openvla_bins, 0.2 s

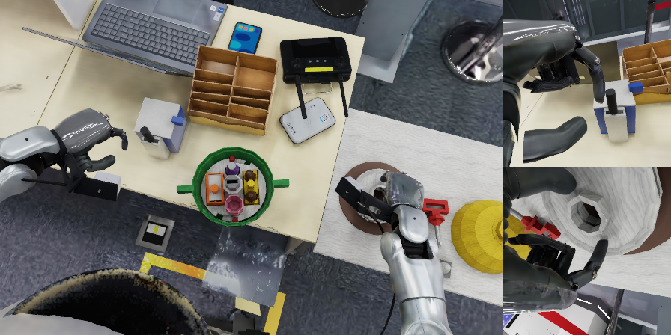R 318 69 985, 0 28 96, 24 -93 28, 62, tips 74 115 92, 20 179 113, 8 114 53, -11 115 52, -33 111 53. L -279 -31 837, 35 30 89, -73 68 6, 24, tips 45 -113 92, 15 -139 114, -6 -101 57, -21 -103 55, -45 -99 55. Camera 1002, 0 -29 -96

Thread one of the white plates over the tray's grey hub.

128 128 128 128 128 128 190 128 128 128 128 128 128 128 128 128 128 128 128 128 128 128 128 128 128 128 128 128 82 128 128 128 128 128 128 128 128 128 128 128 128 128 128 128
